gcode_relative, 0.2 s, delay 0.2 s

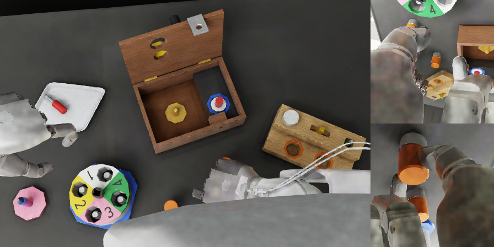R 270 -34 41, 0 0 -100, -71 -71 0, 24, tips -46 -82 195, -45 -113 195, -22 -77 97, -3 -81 92, 17 -86 82. L 362 237 210, -11 -13 -99, 77 -64 0, 35, tips -45 80 196, -43 123 196, -17 81 98, 1 83 91, 21 85 83. Camera 196 38 899, 27 -3 -96, -10 -99 0

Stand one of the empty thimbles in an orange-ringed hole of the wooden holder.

T1 G91 G1 X2.2 Y-6.3 Z23.0 A0.0 B0.0 C0.0 S0.0
T2 G91 G1 X0.0 Y0.0 Z0.0 A0.0 B0.0 C0.0 S38.0
